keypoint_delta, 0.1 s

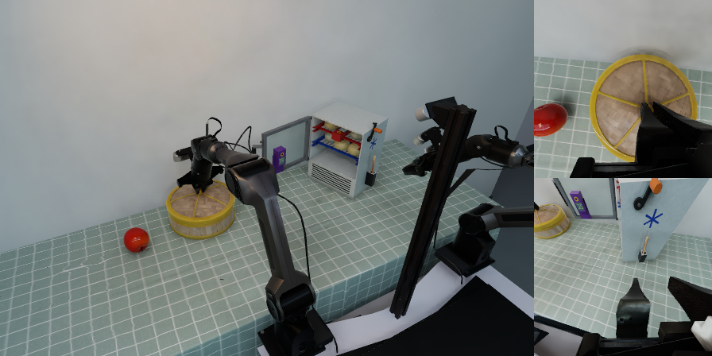R 446 640 969, -50 66 56, 74 0 67, 52. L -217 719 964, -22 91 36, 85 0 52, 13. Camera 841, 0 58 82, 100 0 0

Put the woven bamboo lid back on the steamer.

R500500500497500497503500503 L501502501487500493509500507
